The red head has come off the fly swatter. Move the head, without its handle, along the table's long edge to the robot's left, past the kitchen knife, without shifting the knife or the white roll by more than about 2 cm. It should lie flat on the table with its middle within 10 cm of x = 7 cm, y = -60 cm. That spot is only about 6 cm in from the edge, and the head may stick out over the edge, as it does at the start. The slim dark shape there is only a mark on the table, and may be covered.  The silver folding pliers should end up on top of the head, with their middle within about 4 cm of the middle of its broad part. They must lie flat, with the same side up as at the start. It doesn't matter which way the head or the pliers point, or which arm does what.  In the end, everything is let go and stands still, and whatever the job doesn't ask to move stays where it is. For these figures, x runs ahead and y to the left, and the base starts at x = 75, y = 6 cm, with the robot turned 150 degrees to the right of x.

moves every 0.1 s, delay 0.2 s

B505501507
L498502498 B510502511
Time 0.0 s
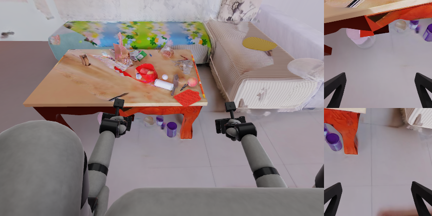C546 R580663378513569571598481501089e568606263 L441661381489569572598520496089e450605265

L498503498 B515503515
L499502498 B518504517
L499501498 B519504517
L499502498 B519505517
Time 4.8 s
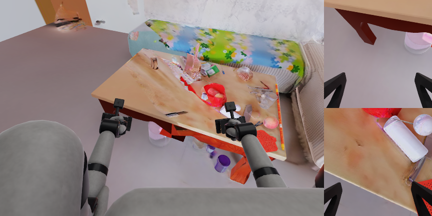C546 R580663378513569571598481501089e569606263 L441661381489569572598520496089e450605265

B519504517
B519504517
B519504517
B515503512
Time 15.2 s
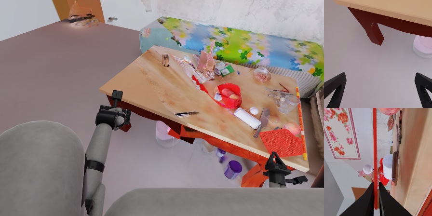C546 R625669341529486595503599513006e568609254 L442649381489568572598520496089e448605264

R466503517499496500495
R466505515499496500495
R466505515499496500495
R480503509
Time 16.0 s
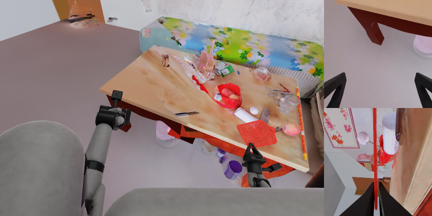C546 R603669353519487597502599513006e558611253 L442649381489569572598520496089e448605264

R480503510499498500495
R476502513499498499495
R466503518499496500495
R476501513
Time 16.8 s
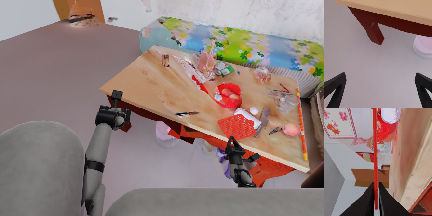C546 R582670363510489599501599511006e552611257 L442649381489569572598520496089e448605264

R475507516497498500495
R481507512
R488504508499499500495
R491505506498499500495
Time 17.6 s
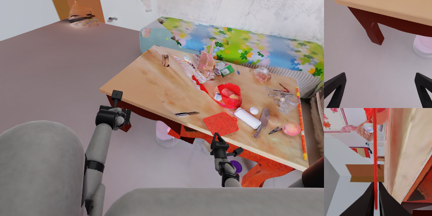C546 R567675371506495600499600505006e550608265 L442649381489569572598520496089e448605264

R496503504
R496502505499500500495
R495504504
R494504504498500500495
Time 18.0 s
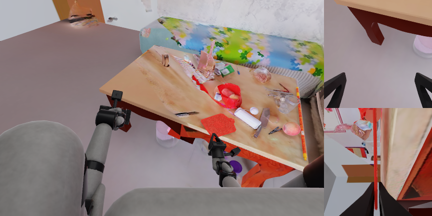C546 R565677372506499600499600502006e550607268 L442649381489569572598520496089e448605264

R497501504
R498500503e501497507
R500499502e502497506
Re502497505
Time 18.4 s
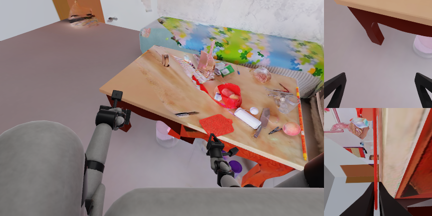C546 R563678373505500600498600500006e550606270 L442649381489569572598520496089e448605264

R502499501
R502499501
R503499501
R503498500
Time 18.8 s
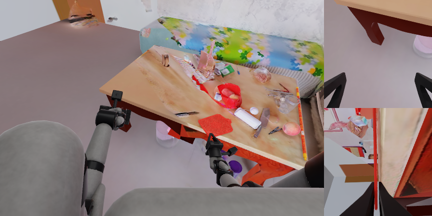C546 R562679373505501600498600499006e550605272 L442649381489569572598520496089e448605264

R503498499e499502496
R503498500
R501502498
hold
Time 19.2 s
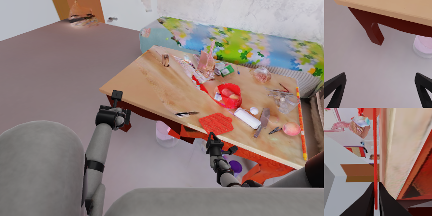C546 R563677374505499600499600501006e551605272 L442649381489568572598520496089e448605264

hold
hold
hold
R501500499500500499535
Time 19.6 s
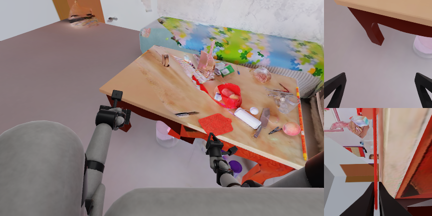C546 R563678373505500600499600500006e551605272 L442649381489568572598520496089e448605264

R501500499500500499535
R501500500500500500527
R501499500500500500507
R502496502
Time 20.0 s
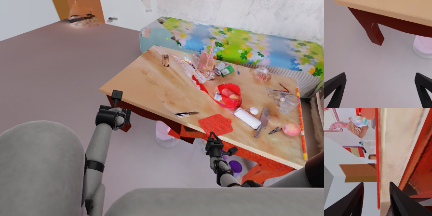C546 R563679373505501600499600499036e551605272 L442649381489568572598520496089e448605264

R502496502
hold
R500501494500499500511
R501501489500498500511
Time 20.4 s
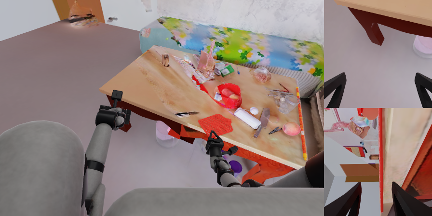C546 R563678374505500600499600500039e551605272 L442649381489568572598520496089e448605264

R503505475499497500508
R505507465499495499500
R514508461499493496500
R521506465499492493500
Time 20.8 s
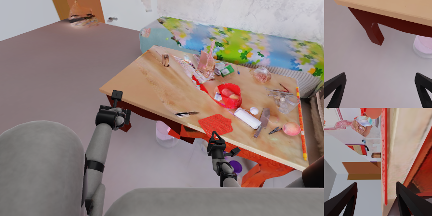C546 R565677369502497600499600503050e550609264 L442649381489568572598520496089e448605264

R515501480500494494500
R518497487501493492500
R523491488503491489500
R525492489502493490500
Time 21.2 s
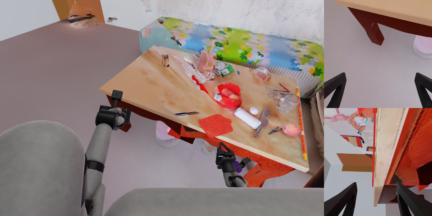C546 R571680356493501600506600500050e555612253 L442649381489568572598520496089e448605264

R528493488501493489500
R526494485500490488500
R521495488500493491500
R521493492496497492500
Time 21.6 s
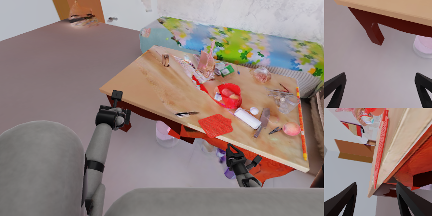C546 R581677352482500598521598504050e562611249 L442649381489568572598520496089e448605264

R519491495492498491500
R521491498487501491495
R523492500484504492495
R518491502483505493495
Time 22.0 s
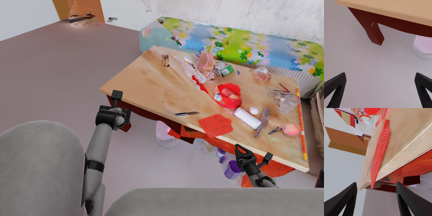C546 R589674350478510597533595498050e567611244 L442649381489568572598520496089e448605264

R517489503483506493500
R519488503484506493500
R516489504484506494500
R517488505484506494500
